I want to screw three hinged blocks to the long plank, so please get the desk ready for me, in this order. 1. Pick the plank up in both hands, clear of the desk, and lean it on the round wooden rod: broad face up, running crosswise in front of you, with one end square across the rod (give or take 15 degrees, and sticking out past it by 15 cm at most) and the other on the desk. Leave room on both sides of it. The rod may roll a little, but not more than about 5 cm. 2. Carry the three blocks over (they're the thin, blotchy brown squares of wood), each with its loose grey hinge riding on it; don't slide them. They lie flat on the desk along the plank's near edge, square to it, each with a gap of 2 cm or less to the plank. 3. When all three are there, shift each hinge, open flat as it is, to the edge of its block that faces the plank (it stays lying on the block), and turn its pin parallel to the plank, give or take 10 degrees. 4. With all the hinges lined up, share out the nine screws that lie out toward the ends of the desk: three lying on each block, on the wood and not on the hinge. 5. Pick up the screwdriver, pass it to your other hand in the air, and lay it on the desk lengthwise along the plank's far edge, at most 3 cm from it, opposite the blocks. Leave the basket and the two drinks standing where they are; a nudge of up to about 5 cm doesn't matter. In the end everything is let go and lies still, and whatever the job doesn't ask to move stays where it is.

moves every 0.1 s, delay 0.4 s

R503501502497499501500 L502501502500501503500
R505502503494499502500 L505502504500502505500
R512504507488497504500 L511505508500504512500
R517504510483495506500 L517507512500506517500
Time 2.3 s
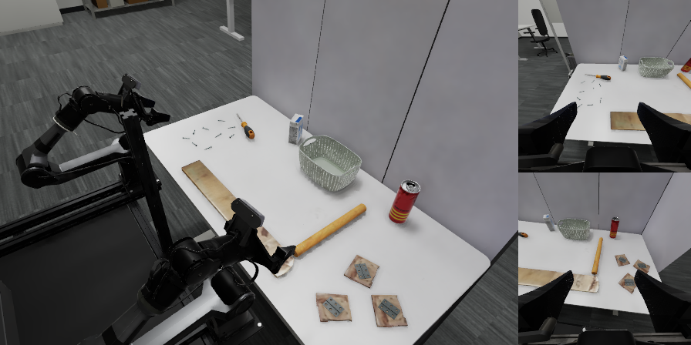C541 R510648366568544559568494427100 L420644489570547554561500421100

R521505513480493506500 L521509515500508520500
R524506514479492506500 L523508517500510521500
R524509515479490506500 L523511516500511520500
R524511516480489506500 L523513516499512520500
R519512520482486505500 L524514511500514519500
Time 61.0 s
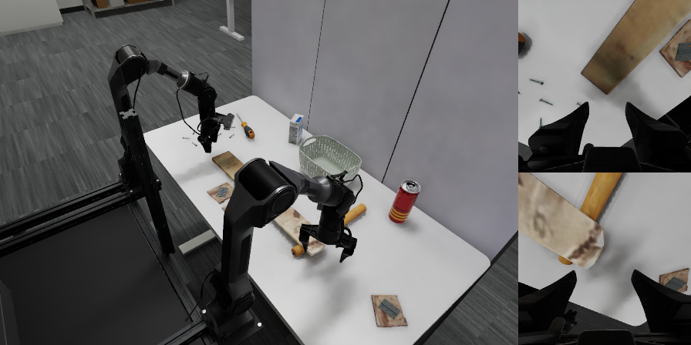C541 R546694384500600500595500468089 L456691502501600498477499403058

R526502477500492501500 L511497464500497499500
R527502476500492501500 L511498463500496499500
R528502475500492502500 L511499461500497499500
R526503477501492502500 L511499464500497499500
R526503477501494502500 L512502463
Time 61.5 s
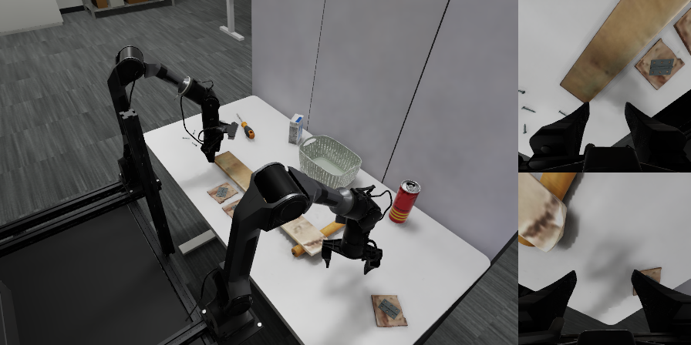C541 R559693373501600501598499481089 L460692488500600498480498402057

R525504479501496501500 L514503465
R523504481 L514504467
R516503487 L512503477
R513503490 L511502481
R511503492 L510502483
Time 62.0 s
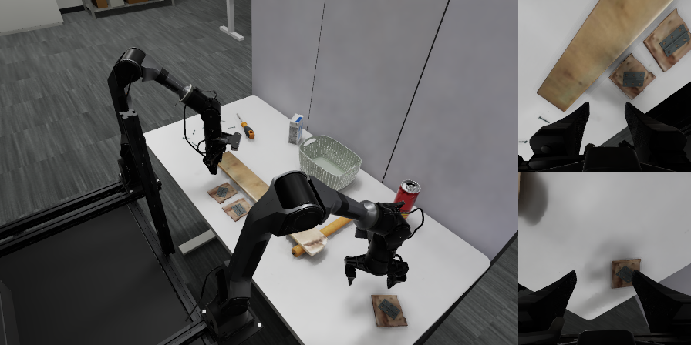C541 R572694362501600500600499492089 L464692473499600498483498402057

R510503493 L509502484
R508504494 L509502486
R507503496 L508501488
R506503497 L508501489
R505503497 L508500490
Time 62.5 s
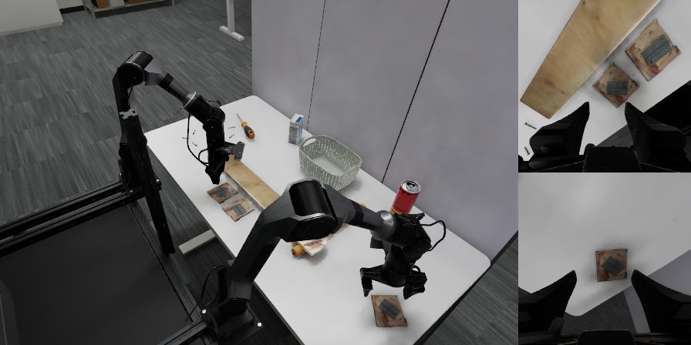C541 R579694356501600500600499493089 L466694463499600499483499401057

R505503497 L508500490
R505503498 L508500490
R502503500 L506500493
R500503502 L506499496
R499503503 L505499498
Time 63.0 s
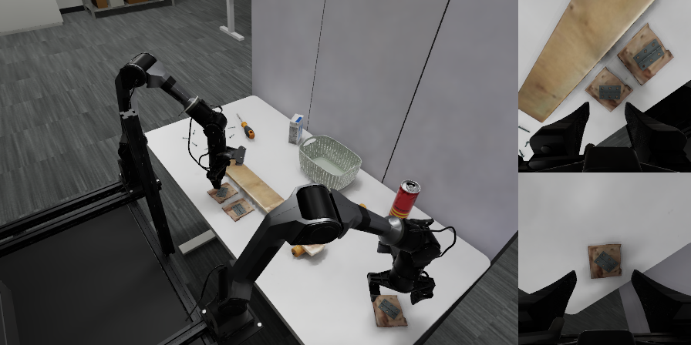C541 R583694353501600500600499493089 L467695459499600499484499401057

R499503503 L505499498
R499502503 L505498498
R499502503 L505498498
R499502502 L504499498
R499501501 L503499498
hold
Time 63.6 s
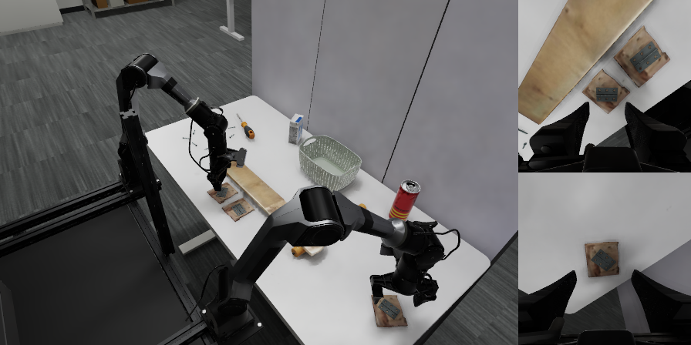C541 R584695352501600500600499493089 L468696458499600499484499401057

hold
hold
hold
R500507500
R500514499
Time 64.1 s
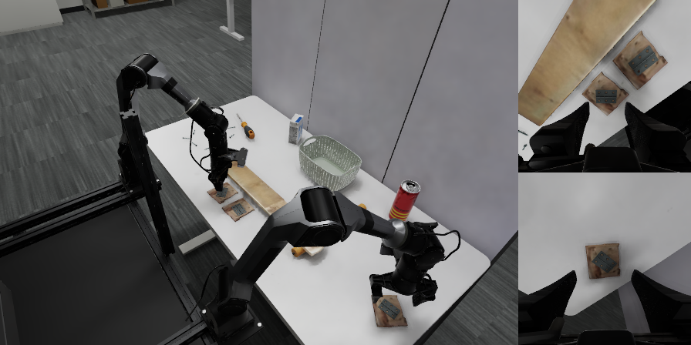C541 R583695352500600501600500493089 L469695457501600499484499401057

R500525499
R500533498
R500531499
R500526499
R501519500
R501516500
R500509500
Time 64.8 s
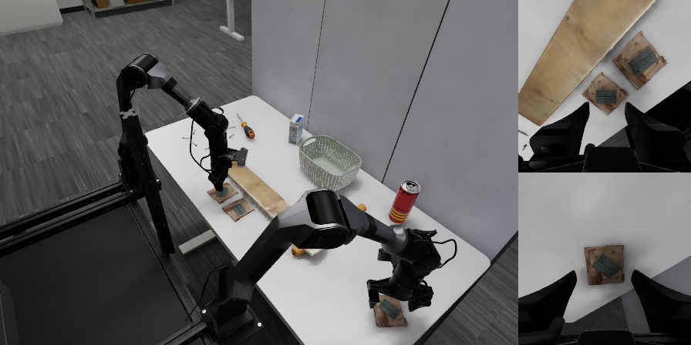C541 R583702352498600501600502493089 L469695457501600499484499401057

R500504500
R498504500500500500475
R498503500500500500475
R498504500500500500486
R498504500500500500492
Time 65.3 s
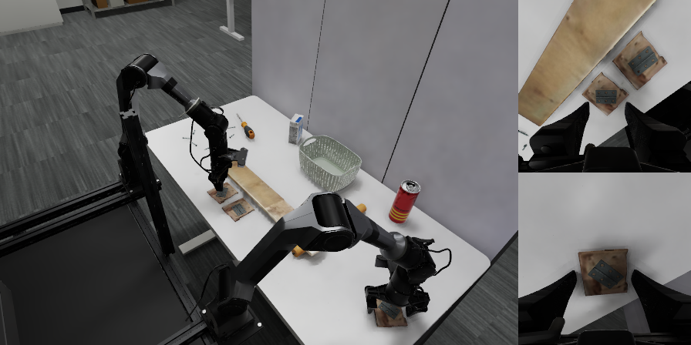C541 R583708352499600501600501493089 L469695457501600499483499401057

R498495500500500500492
R498486501500500500492
R498469501
R500454502
R502461502
R502476502
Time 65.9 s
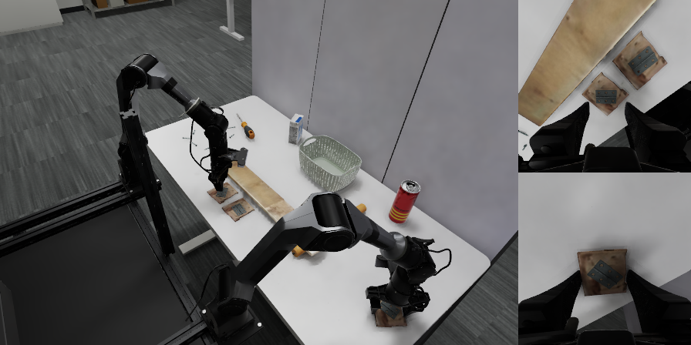C541 R583708352499600501600501493072 L469695457501600499483499401057

R501489502
R501494502
R502494502
R502494502
R502494502
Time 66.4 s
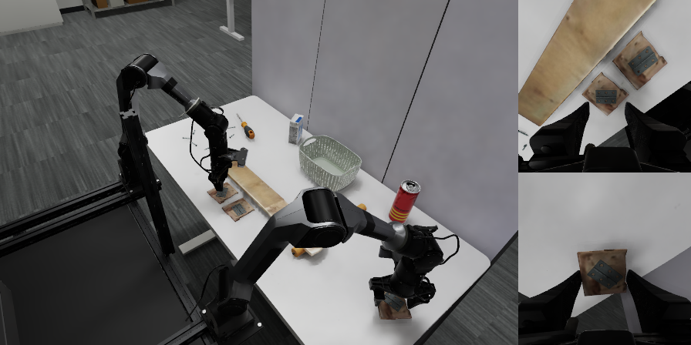C541 R583697352499600501600501493072 L469695457501600499483499401057

R501495501
R501498500
R500499500
hold
hold
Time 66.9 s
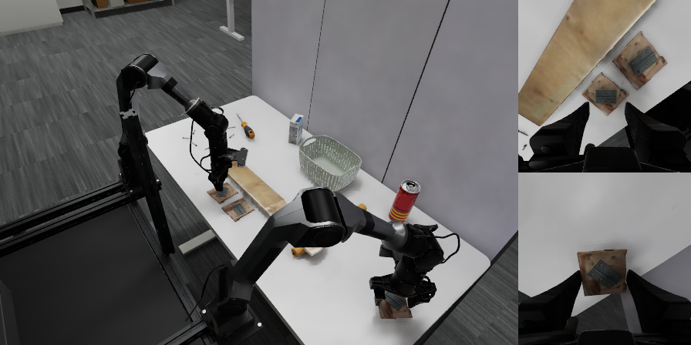C541 R583696352499600501600501493072 L469695457501600499483499401057

R493500505500502500490
R486501511500504500490
R475502519500507501490
R469504525500509500490
R470504524500509499490
R470503524500510499490
R469503525500510499490
